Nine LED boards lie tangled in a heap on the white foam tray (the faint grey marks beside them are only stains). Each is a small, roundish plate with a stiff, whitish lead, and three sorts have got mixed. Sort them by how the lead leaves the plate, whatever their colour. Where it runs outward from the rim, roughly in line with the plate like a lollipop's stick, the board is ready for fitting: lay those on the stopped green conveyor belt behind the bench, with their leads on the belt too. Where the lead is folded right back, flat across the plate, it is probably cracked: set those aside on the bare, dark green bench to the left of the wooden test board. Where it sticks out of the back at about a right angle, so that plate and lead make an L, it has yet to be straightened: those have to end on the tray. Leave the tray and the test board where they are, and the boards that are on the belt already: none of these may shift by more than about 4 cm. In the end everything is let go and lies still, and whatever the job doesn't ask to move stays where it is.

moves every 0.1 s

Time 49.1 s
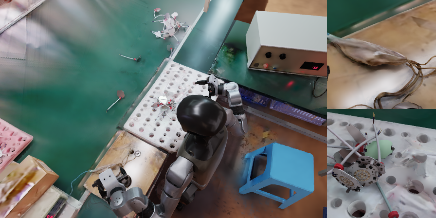C558 R544705404406527520521501598083e595709355 L453707300457558569583496555082e503706262

R502497498500499499500 L505500514502505500500
R503494496500497499500 L510501529504511500500
R505492494500496498500 L514501538505514500500
R504490493500495499500 L516501540504515500500
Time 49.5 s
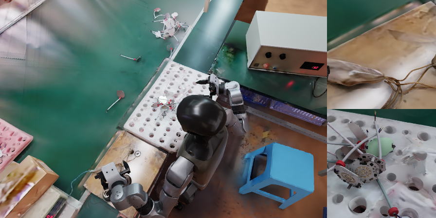C558 R545704403406529519520500598083e596708355 L456707310466554577589494545082e501708265

R505490492500495499500e513486500 L517500540504515500500
R504490492500495499500e514484499 L517500539504515500500e491502510
R504490493500495499500 L518499539504515500500e490501510
R503489494501495500500 L521497540504517500500
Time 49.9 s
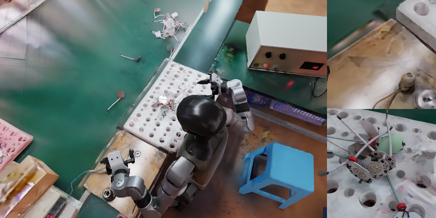C558 R547701401406532513514500599083e600704355 L461706323480550584596492528082e497709269

R505489494501496499500 L520495539504516501500
R505490493500496499500 L521495538504516501500
R505490493500495499500e511483499 L522495537503516501500
R505490493500495499500e512482499 L524494537503516501500
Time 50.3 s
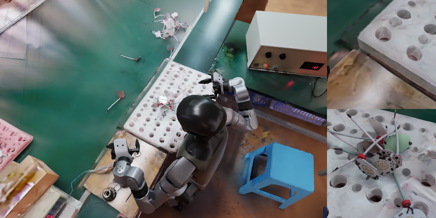C558 R549699399407535509509500600083e602700356 L468704337495545589599492509082e493709276

R504489494500495500500 L525495536502516501500
R503488495500496500500 L527495535502515501500
R505489495500496499500 L527495534501515501500
R504492495 L520497523501511500500
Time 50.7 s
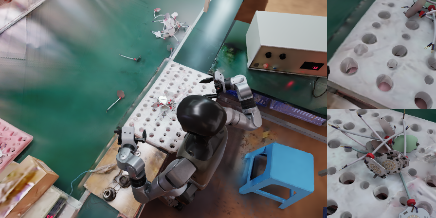C558 R550696397407536505505500600083e605697356 L475702348509543590600494493082e489709283

R503495498e507487496 L521497522500511501500
R501497499e507487495 L524497525500511501500
R500497500 L529494531500514502500
R499496500 L521498521499510501500e491492515
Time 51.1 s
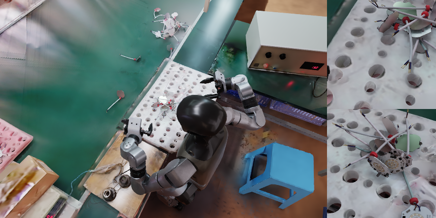C558 R550696396407536503504500600083e606693355 L484700357521543588598496478082e486708292

R500497500 L522500521497509501500e491491516
R500498500 L527501524497511502500
L531499528497512502500
Re504491497 L522502520496509502500
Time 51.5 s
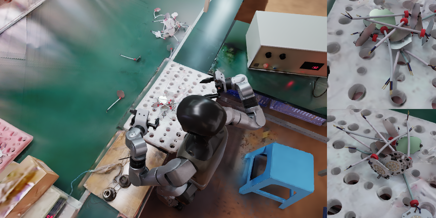C558 R550695396407536503503500600083e606693355 L492700366531546583594497467082e483705299

Re504491497 L517503518496507502500
L514505517496505503500
L514504517496504503500
L510503514497503503500
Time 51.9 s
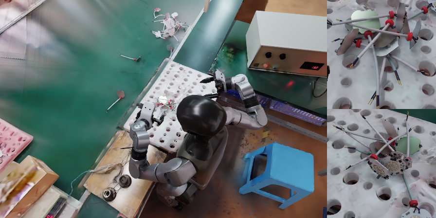C558 R550695396407536503503500600083e607691354 L498702371536551578592496460082e483703305

L507502511497502503500
L505500510498502503500
L505499509499501503500
Re503492498 L504499508
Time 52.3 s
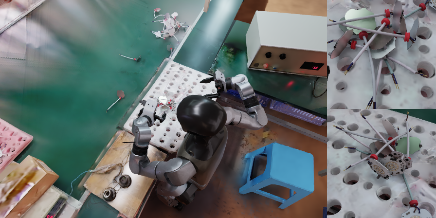C558 R550695396407536503503500600083e607691354 L500703374536555575591497458082e483701308

Re503492497 L503498507500501502500e496492503
L503497507e495491503
L507497506500503501500
L507496506
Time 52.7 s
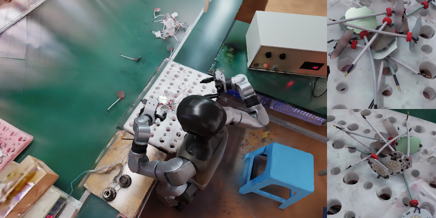C558 R550695396407536503503500600083e608689354 L500704375535557574591497459082e482700309

L504496504
L503495503
L502495503
L502495503
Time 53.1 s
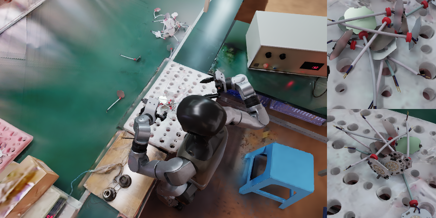C558 R550695396407536503503500600083e608689354 L501704376536557574591497458082e482700310

L502494503
L501495502
L501497501
hold
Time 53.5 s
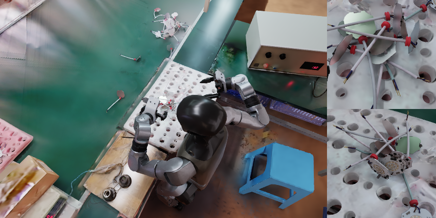C558 R550695396407536503503500600083e608689354 L501703376536556574591498458082e482699310

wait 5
R486504502497498501490
R472509503495495501490
R462512504492494501495
R473510501494496500500
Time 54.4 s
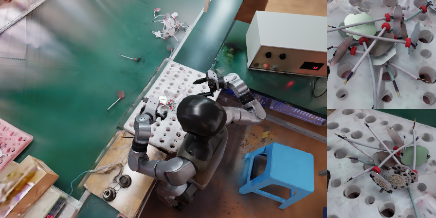C558 R541697398406535496498505600073e606690361 L501703376536556575591499458082e482699310

R473511500494496499490
R469512500494495498490
R461513499493493497494
R474511500494496497500
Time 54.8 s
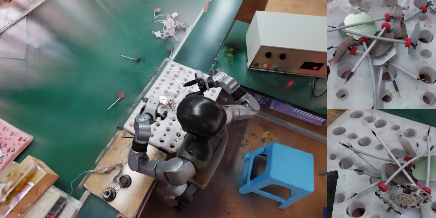C558 R530701398408537488492511599064e602691371 L501703376536556574591499458082e482699310

R474512498495496495489
R469513497497494493489
R461514497497493491494
R474512498497496493500
